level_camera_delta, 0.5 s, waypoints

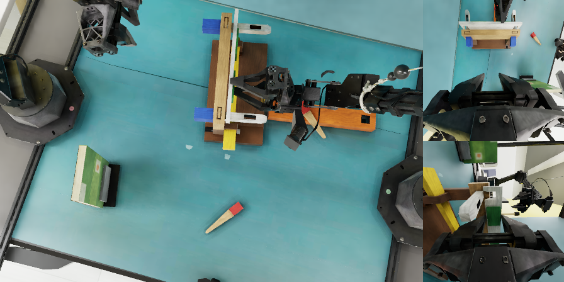R 49 813 311, -100 2 9, -2 -100 0, 40. L -143 696 375, 45 89 -4, -9 0 -100, 37. Camera 979, 0 97 23, 100 0 0

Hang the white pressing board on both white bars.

R500510499500500500460 L500500500500500500501
